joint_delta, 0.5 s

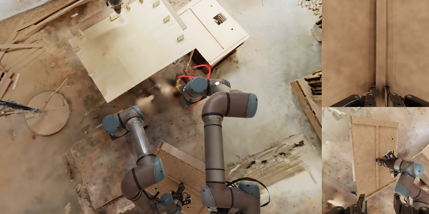R joints -118 -65 51 -75 -107 -242, -606 -45 842, 14 25 -96, -58 80 13, 50. L joints 269 -37 86 -115 -63 -43, -599 61 311, 34 -46 -82, 50 -65 57, 17. Camera -201 51 1894, 14 -6 -99, -42 -91 0

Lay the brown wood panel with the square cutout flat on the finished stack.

R500500500500500500499 L529509543376451554483
